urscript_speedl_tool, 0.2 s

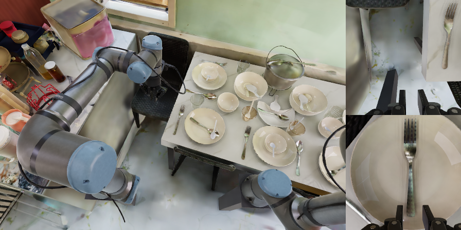R 914 933 276, 0 100 0, -41 0 91, 28. L -94 816 557, -4 99 -13, 95 0 -31, 19. Camera 1049, 0 87 49, 100 0 0

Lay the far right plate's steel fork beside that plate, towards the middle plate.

speedl(in_tool([0.008, 0.001, 0.179, 0.00, 0.00, 0.00]), a=5) # right
rq_move(174) # right
speedl(in_tool([0.000, 0.000, 0.000, 0.00, 0.00, 0.00]), a=5) # left
rq_move(200) # left
